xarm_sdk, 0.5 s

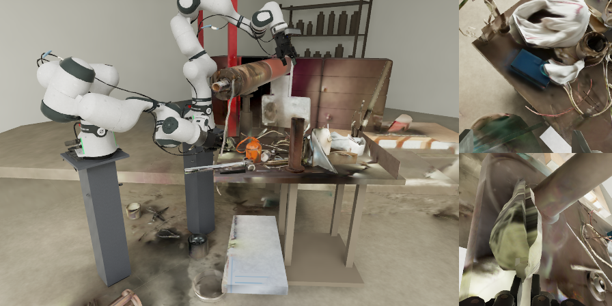R 378 130 52, -9 89 -46, 60 41 69, 13. L 352 648 386, 47 -2 -88, -1 -100 1, 89. Camera 1351 -770 505, -68 65 -35, 69 72 0
right.set_servo_cartesian([378.1, 130.1, 51.8, 123.6, -34.6, 165.2])
right.set_gripper_position(120)
left.set_servo_cartesian([352.2, 647.6, 386.1, 179.2, -27.8, -0.2])
left.set_gripper_position(850)

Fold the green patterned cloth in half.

right.set_servo_cartesian([365.5, 109.2, 52.2, 125.2, -37.5, 163.3])
right.set_gripper_position(113)
